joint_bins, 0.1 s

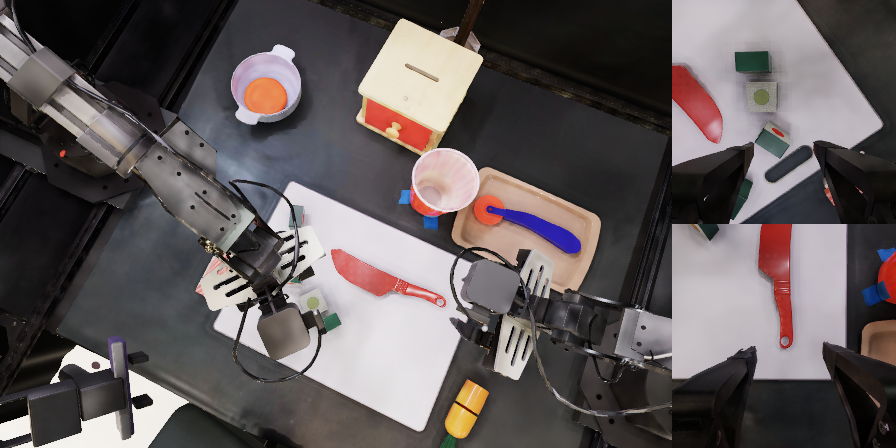R joints 1 -21 54 0 24 0, -13 -156 107, -1 53 -85, 100 4 1, 52. L joints -13 7 21 -5 51 29, -97 84 97, -12 -19 -98, -78 62 -3, 48. Camera -118 -12 717, 21 10 -97, 42 -91 0

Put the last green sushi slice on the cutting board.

128 128 128 128 128 128 254 128 123 134 127 126 129 236
